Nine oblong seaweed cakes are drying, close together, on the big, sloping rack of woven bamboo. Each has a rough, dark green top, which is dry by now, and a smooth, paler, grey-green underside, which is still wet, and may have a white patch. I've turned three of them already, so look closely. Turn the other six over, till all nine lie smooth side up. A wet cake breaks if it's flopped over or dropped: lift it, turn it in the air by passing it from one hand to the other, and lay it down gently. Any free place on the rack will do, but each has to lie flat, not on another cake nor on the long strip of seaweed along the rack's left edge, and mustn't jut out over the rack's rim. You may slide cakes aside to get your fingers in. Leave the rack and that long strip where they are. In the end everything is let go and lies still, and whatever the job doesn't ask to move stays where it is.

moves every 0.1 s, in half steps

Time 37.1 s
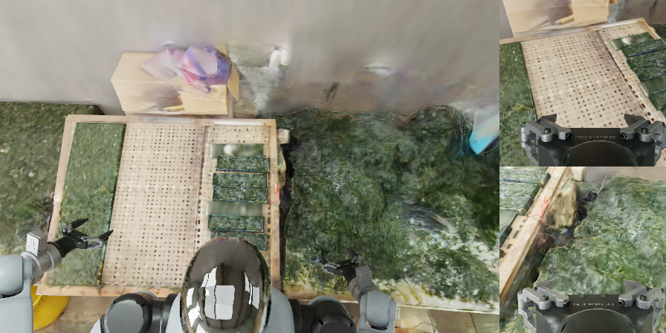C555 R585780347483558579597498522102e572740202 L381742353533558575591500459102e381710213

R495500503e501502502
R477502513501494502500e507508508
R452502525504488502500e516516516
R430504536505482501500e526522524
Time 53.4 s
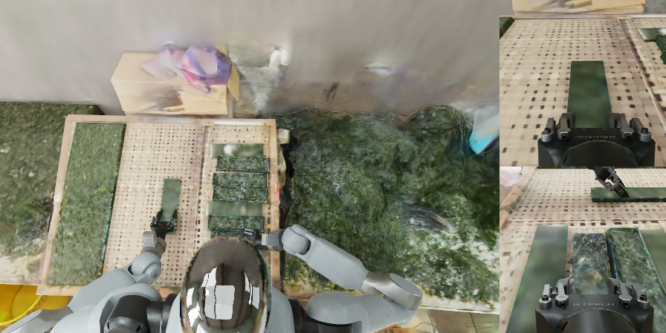C555 R490802362425563522504470595056e617742293 L421795394504537593600501495053e361727263

hold
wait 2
R499500498500500500480 L502502499500500500514
R499502498500500500480 L502502499500500500511
R499502498500500500484 L500502500499500498508
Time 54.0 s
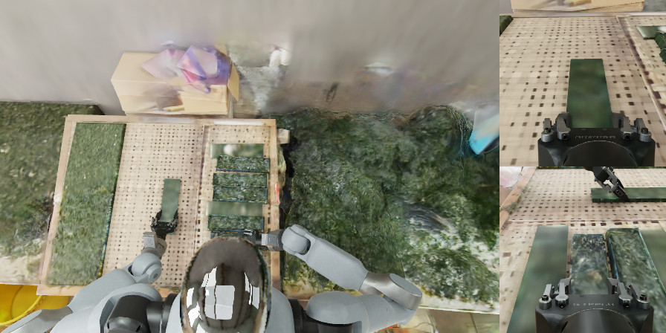C555 R490802362425563522504471596051e617742293 L422796393505538592600501495062e361727263

R500500500500500500485 L499496503
R500500500500500500485 L498494504
R500500500500500500485 L497496502
L498496501
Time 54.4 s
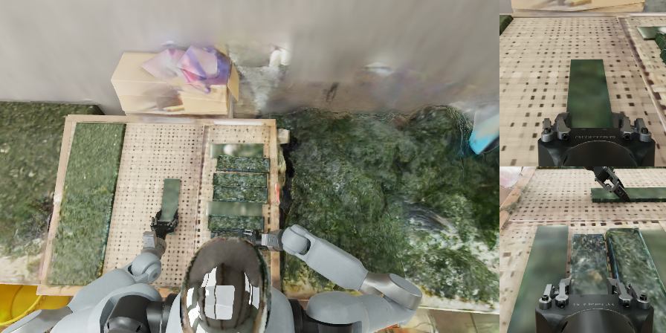C555 R490802362425563522504471596051e617742293 L421796393505538593600500495063e361727263

hold
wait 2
R501492497 L501492497
R499484494 L500482496
R498466492 L502466492
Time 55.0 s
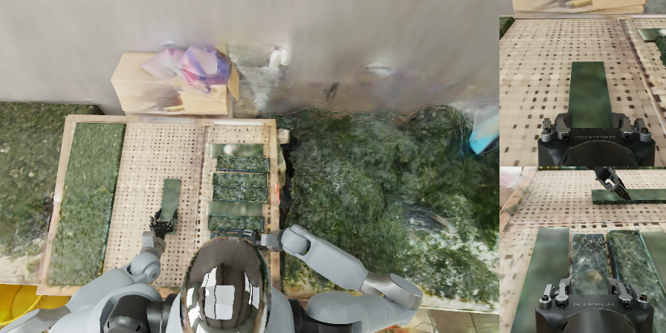C555 R490800361426563522504471596051e617742293 L421793393504538592600500495063e360724263

R499454494 L506456490
R494440506496502509490 L520444491502504487500
R488434516490506515490 L533438493501506474500
R485440539482514524490 L548440500504510459509
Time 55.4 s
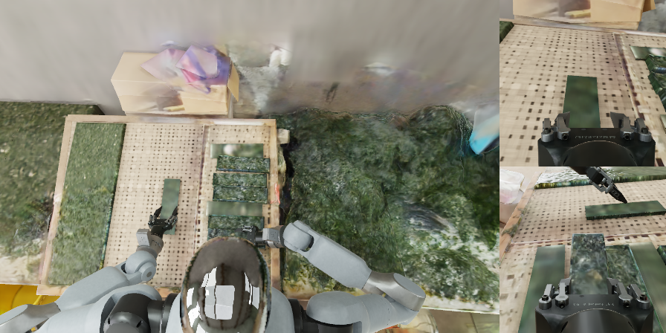C555 R488791361423560521508476597051e618740293 L423784391509537592599491494063e357716264

R478442550475518533490 L559446505504514447509e501490474
R478452566466522541490 L561456509502516436507e513524462
R476454574462526545490 L559456514505514428500
R476454586456530551490 L559458519504514424500
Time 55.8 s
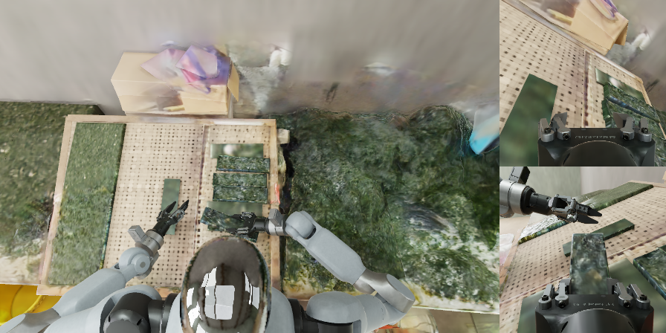C555 R482778374410537522527510596051e611749293 L440772393538521590579441481071e360721258

R472450588453530555490 L564460519504516419500
R471448593451532556490 L561464518503516422500
R470448591449534560490 L560468516503516425500
R469448590449532560490 L555470515502514432500e573604502
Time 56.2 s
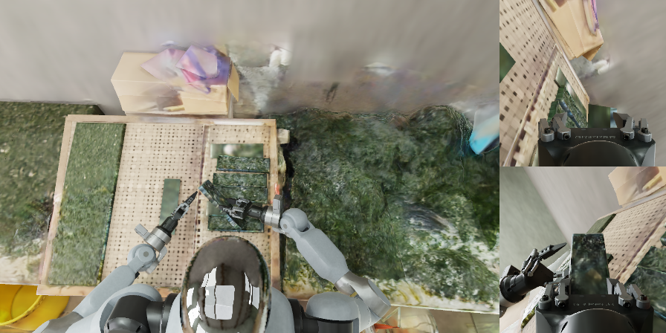C555 R476767392407508535533555577051e596761292 L454762395553492584532410471072e370740257

R471452586450530557490 L549476513502512439500e576596507
R473450581455530554490 L537482511501508453500
R473452573457528553490 L528488509501508465500
R475458565463524547490e421530495 L515494505501504481500
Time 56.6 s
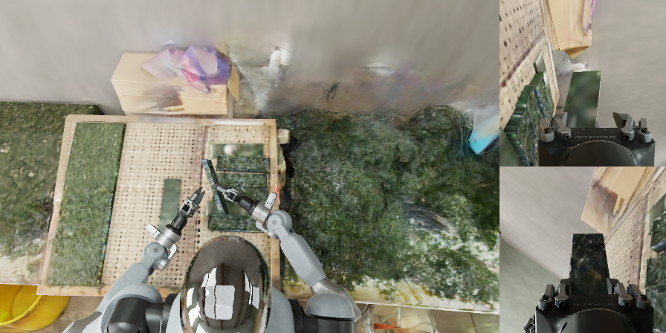C555 R470759406415490552521584550051e579771290 L460758397553475581502405469072e381753259

R480462558467522540490e437520502 L506504503499502494500
R483474542475516528490
R485474530482510524490
R496486521489506513490e493500511
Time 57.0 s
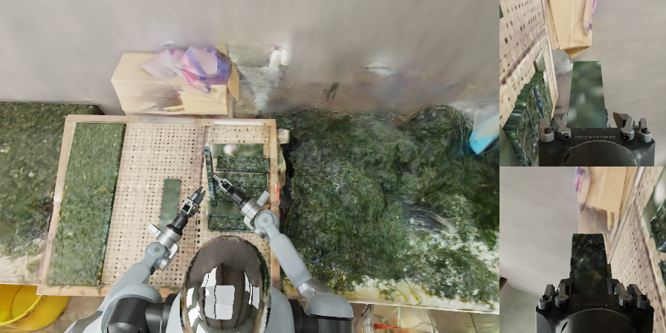C555 R466754415425483564505595531051e567775289 L461758398553474581499405470072e382754259

R502494511496504505490e518492515
R502498503
hold
R503494501
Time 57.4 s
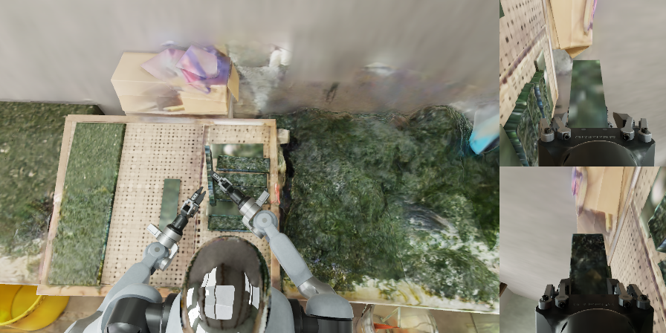C555 R466753416427483566503596529051e569774291 L461758398553474581499405470072e382754259

R504494502
R503496501
hold
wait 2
L507496508
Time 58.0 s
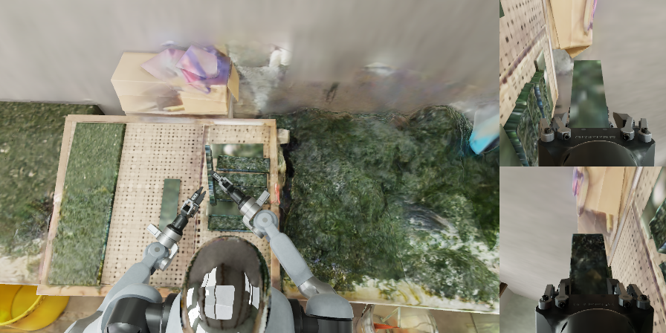C555 R466753416427482566503596529051e569774291 L461758397553474581499405470072e382754259

L512494516
L520492527
L525490536
L524488534
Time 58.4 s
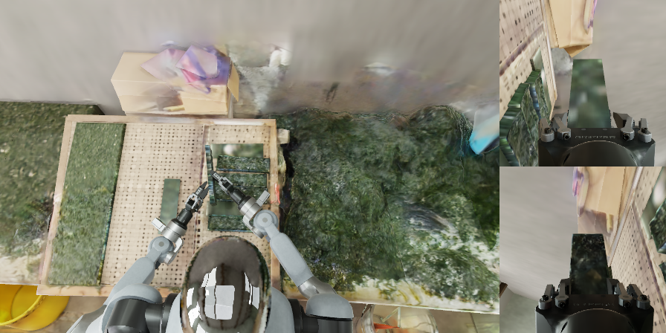C555 R466753416427482566503596529051e569774291 L466756403553474581499405470072e385757264

L520490530
L512498516
L504500507
L501504502500500500465
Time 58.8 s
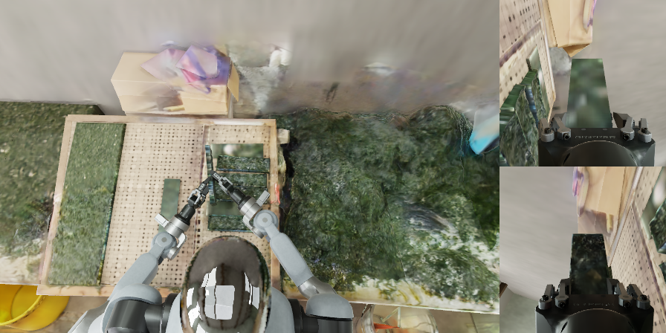C555 R466753416427482566503596529051e569774291 L467755406553473581499405470067e386759267

L501502502500500500465e508506498
L500502500500500500474
L500500500500500500486
L500500500500500500486
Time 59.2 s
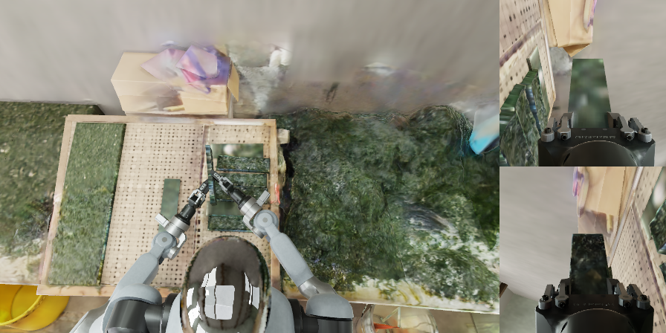C555 R467753416427482566503596529051e569774291 L468755407553473581498405470050e387760267

L500500500500500500487
R498500501500500500522
R498500501500500500522
R508500498500500500518 L496500500
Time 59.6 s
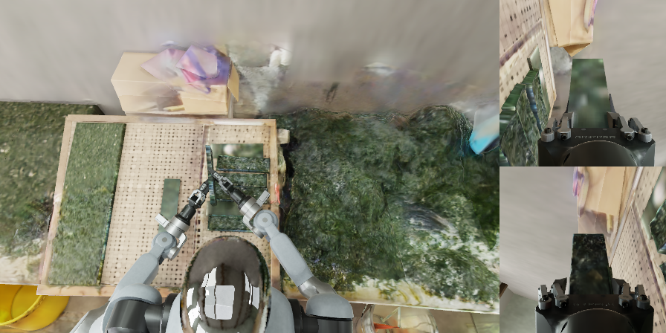C555 R467753416427482566503595529069e570773291 L468755406553474581499405470050e387760267

R520502495500500500505e535488505 L490498499
R539504491e550486499 L482502497
R547506489 L475502496
R546508480507496492500 L467512491499496514490
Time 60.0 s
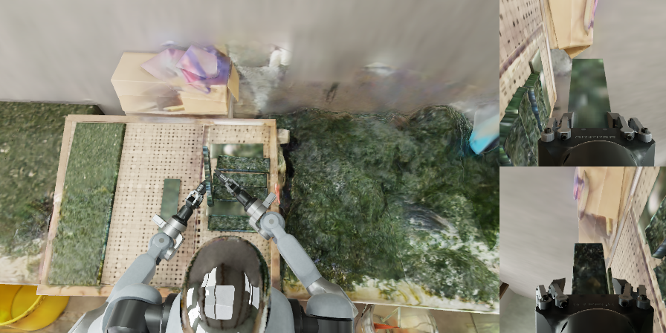C555 R473753413426482565504595530071e578771290 L464757406553475581500405470050e385757265

R545518474513492483500 L464518486500492528490
R532526468523488473500 L465520476500490544490
R518528464528482465500 L469524470498488557490
R513534458535478457491 L467526466498486568490
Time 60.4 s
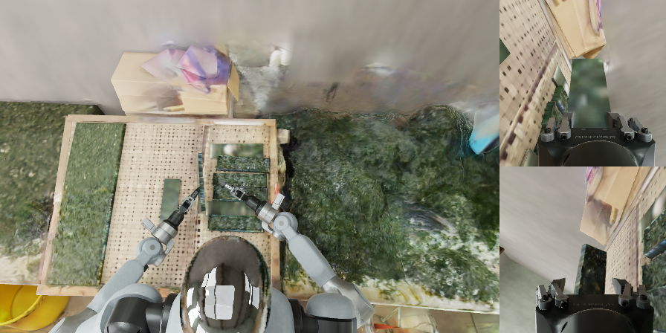C555 R478758406416488553518586548070e590766291 L456764401551496586537411474049e374746260

R518538455543476450491 L468526461499486574490e448424470
R517544449547472445494 L468530461499486579490e457430478
R517542446549470441500 L466534462499484582490
R515540443550470439500 L469536467498484580490
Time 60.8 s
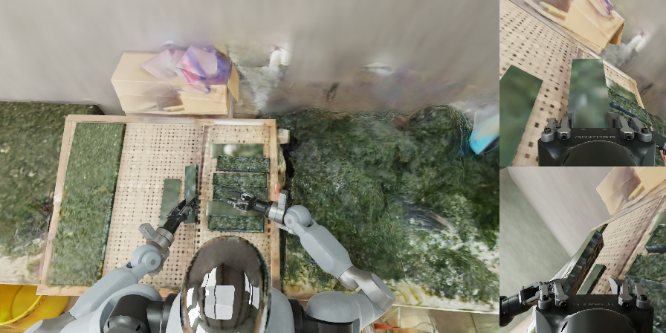C555 R481765397407506537533558574063e602756296 L447773395536522591580443482049e366733257

R514538441552468438500 L478540466496486574490
R514540441551466440500 L484540472498488564490
R516540447550468443500 L486538480498490557490e526546506
R514544453548472447500 L493532488498492540490e531550501
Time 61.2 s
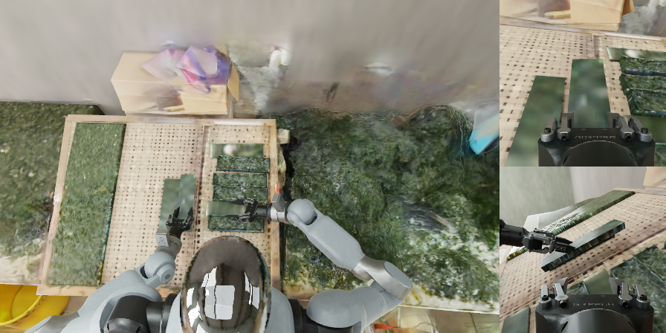C555 R484774386410536523529512595063e612744302 L441782390511536593599489492050e366736260

R511544455544472449500 L497524495499494526490
R509542463537476456500 L501512502500498512490
R506536471532478463500 L501510502
R503530482522484474500 L499504503
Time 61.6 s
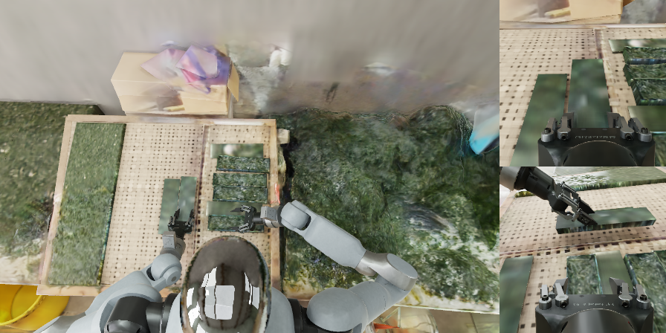C555 R486784378422559522509476597063e615737307 L441785389505538593600500495050e369740260

R501524490515490482500
R501514497508494491500
R497506499
hold
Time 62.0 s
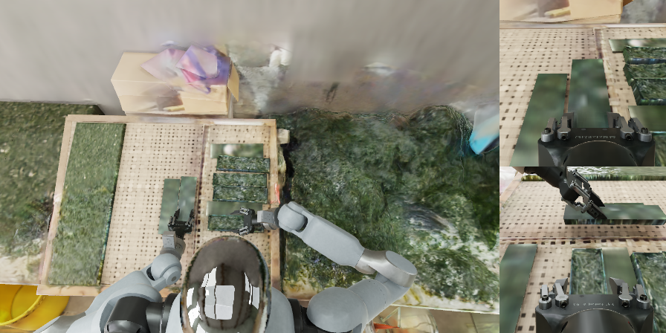C555 R486787377425563522503471596063e615736308 L441786390505538593600500495050e369740261

hold
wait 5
R501506502 L501506502
R500510504 L502512503
R500520507 L501522506
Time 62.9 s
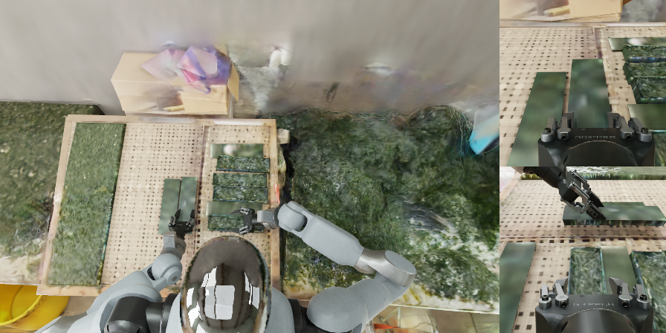C555 R486788378425563522503470595063e614736309 L441787390505537593600500495050e370741261

R498526508 L500530507
R501530509 L498534508
R502530508 L497534511
R502526503 L499526510
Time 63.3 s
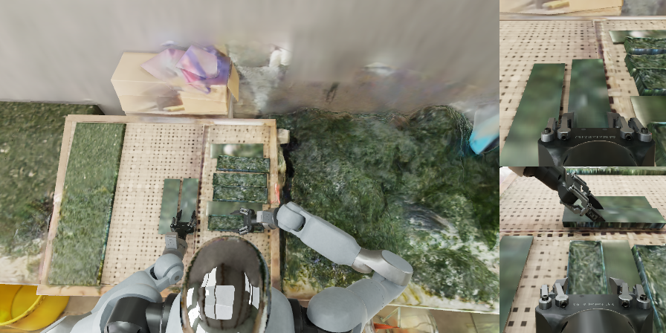C555 R486792379425563522503470595063e613737309 L442793392505537593600500494050e372744261

R500522500 L499520505
R500516493 L499510503
R501514486 L498506501
R501512486 L498506501
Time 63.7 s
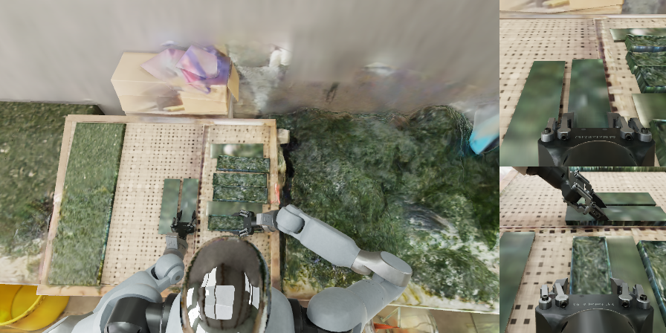C555 R486796378425563522503470595063e613738309 L442794392505537593600500495050e373745261

R499508491 L498504501e506506494
R501506497500500500492 L498504501
R503508501500500500492 L497506499
R503508501500500500495 L497506499
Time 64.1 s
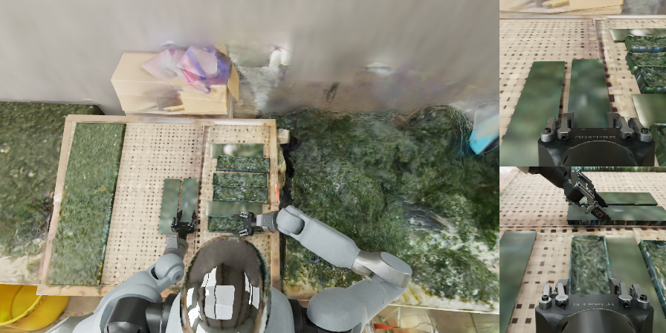C555 R486796378425563522503470595057e613738308 L442794393505537593600500495050e374746261

R502506499 L497506499
L497506499
L497506499
L497506499
L497506499
L497506499
R500502500498500501480 L497506499498500501514
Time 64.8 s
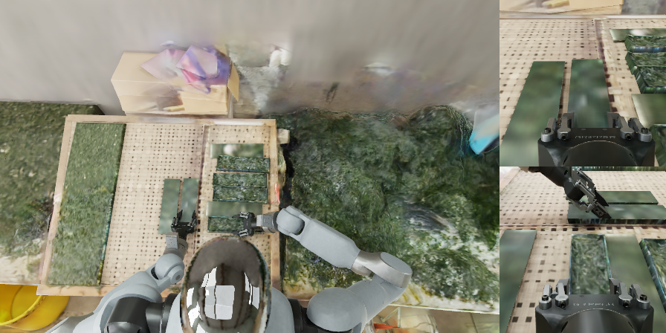C555 R486797378425563522503470595055e613739308 L442794393505537593600500495050e374746261

R500502500498500501480 L497506499498500501514
R500500500500500500483 L497506499498500501512
R500500500500500500484 L495506499
R500500500500500500485
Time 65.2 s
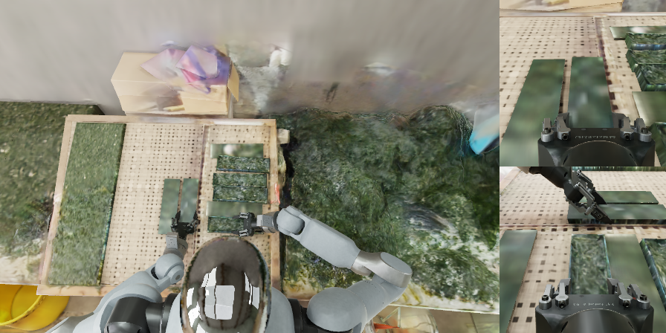C555 R486797378425562522503470595052e613739308 L442795392505538592600500494063e374746261

hold
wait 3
R499492498 L501490497
R500484496 L501482495
R498466492 L499466491
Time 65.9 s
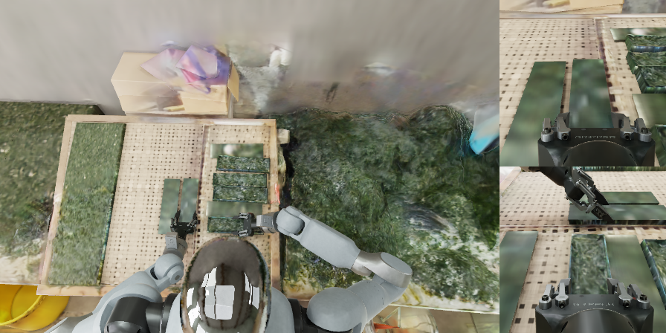C555 R486796377425563522503471596051e613738308 L441793392505538592600500495063e372744260

R498450492 L498456489
R491436501496504509490 L496442493502502487500
R489432509488508516490 L494438494503506473500
R486440524480514525490 L490438503504510459509
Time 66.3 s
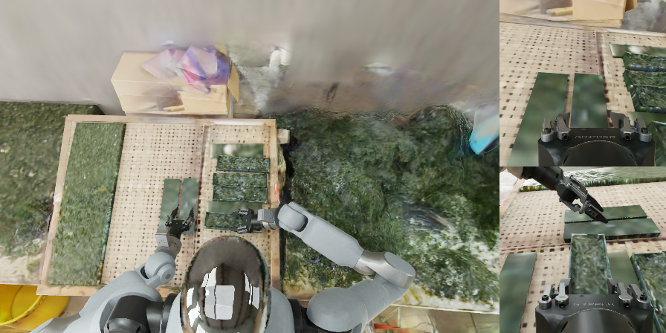C555 R484785377421558521509478597051e613738308 L440783390513536592599486492064e367736258

R482448533474518531490 L492446509504512447509e474440467
R481456548466522541490 L496450516505514437507e493468460
R478456554463526547490 L495460519504514431500
R479458563457530550490 L505460520505514425500
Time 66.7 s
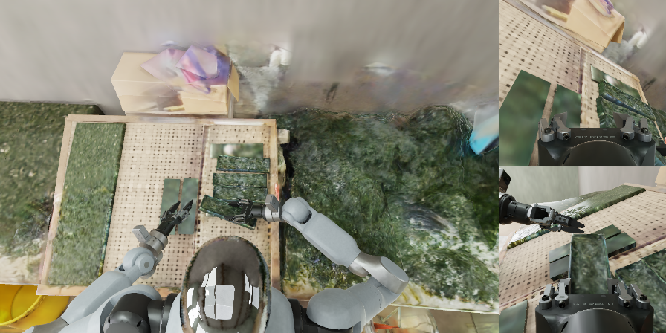C555 R479775386410537522527509596051e609745305 L443772392539521590578441480071e366730252

R474454563453530555490 L518462520503514422500
R475450568451532559490 L534464519502514423500
R476452567449532560490 L548466519503514425500e564594511
R474452563451532559490 L557470515504514431500e572596514
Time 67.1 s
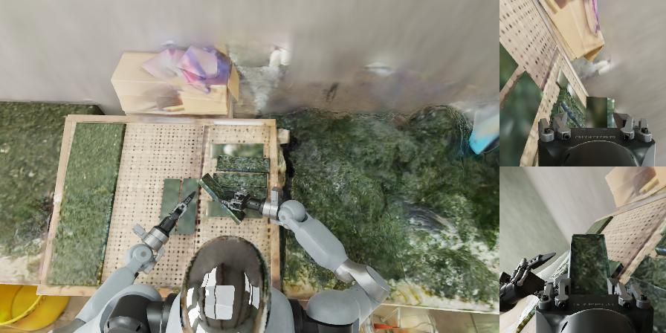C555 R474766399407508534533555577051e598757301 L452762395553492585532410471072e375744253

R474454563452532558490 L557476515502512439500
R475454556453528555490 L546482512501510453500
R477456552457526553490 L539486508501508465500
R481458548463524547490 L519494505501504481500
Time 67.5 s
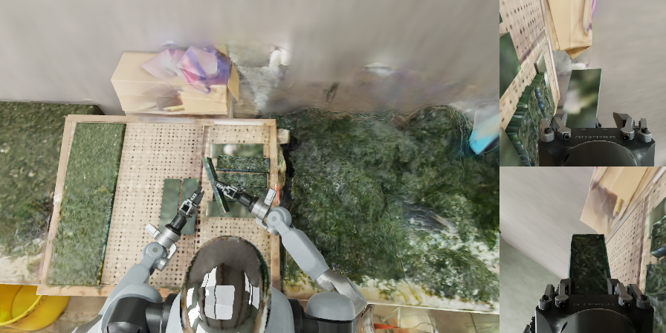C555 R469758410416489553518586547051e582768296 L461758397553475581501405469072e385756256

R482464541466522541490 L508500502500500493500
R488470532476518530490
R490472522482512524490
R496482514490506515490
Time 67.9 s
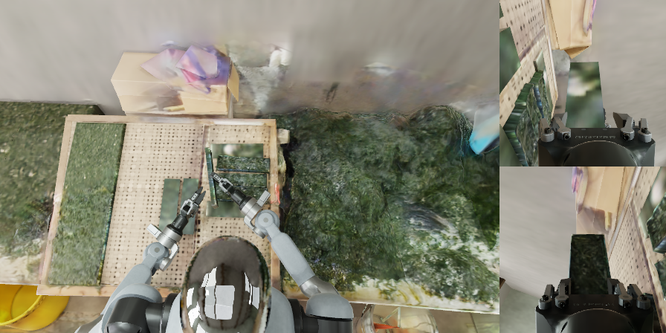C555 R467755415425484564505595530051e571773292 L461758397553474581499405469072e386757257

R499486505497504506490e509494511
R505490504e519492512
R500492500
R500492500
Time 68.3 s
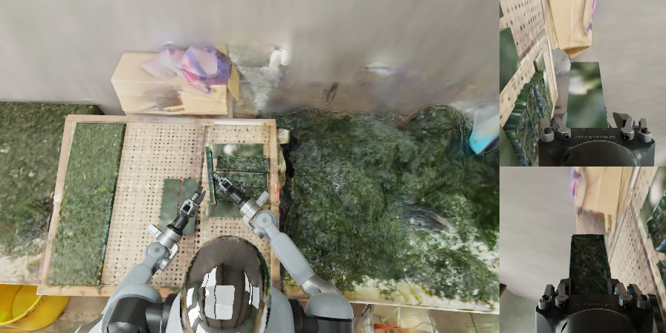C555 R466754416427483566503596528051e572773293 L461758397553474581499405469072e386757257

R501492502
R501492502
R501494502
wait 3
L507498508
